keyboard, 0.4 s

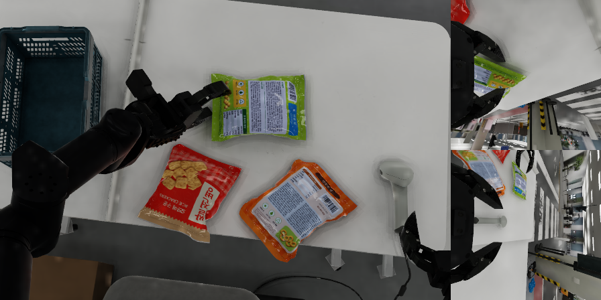R 417 1104 159, 4 53 85, 100 0 -4, 94. L -12 1252 442, 58 68 44, 54 -73 41, 77. Camera 1293, 0 97 25, 100 0 0

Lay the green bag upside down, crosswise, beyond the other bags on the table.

R> x1 L> x1
